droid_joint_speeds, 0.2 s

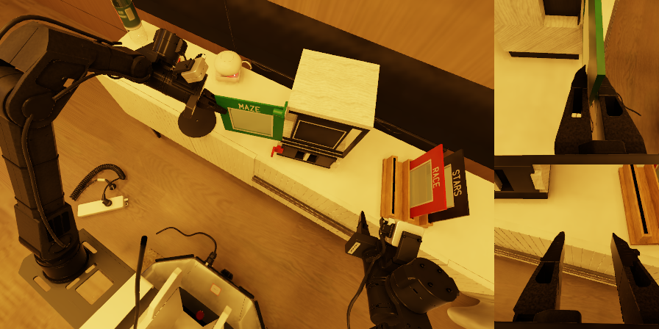R joints 19 88 -21 -65 -6 -6, 392 -219 415, 85 23 -48, 26 -97 0, 36. L joints 3 100 -77 8 -66 56, 438 200 449, 26 -90 -36, -96 -29 1, 4. Camera 183 -33 919, 32 21 -92, 54 -84 0

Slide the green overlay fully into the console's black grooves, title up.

[0.00, 0.03, 0.02, -0.06, 0.00, -0.02, 0.65, -0.08, 0.03, -0.14, 0.12, 0.13, 0.00, 1.00]
